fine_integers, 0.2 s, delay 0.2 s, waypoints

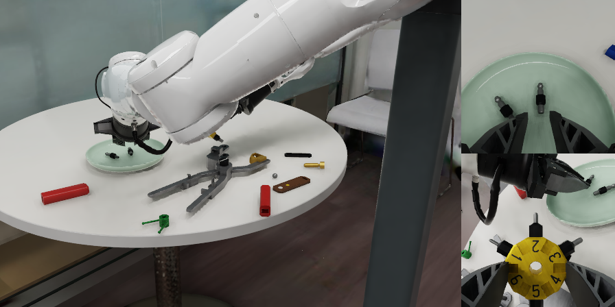R 443 -19 95, 36 74 -57, 64 -64 -42, 52. L 601 57 49, 56 -43 -71, -61 -79 0, 21. Camera -180 770 465, 53 -75 -39, -82 -58 0
44338,-1873,9493,-22083,-6525,-8204,5212,60143,5653,4900,25494,-8746,10493,2090

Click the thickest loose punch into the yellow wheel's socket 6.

44436,-1931,9511,-22078,-6539,-8216,1132,60761,5250,4235,25518,-8719,10530,2033
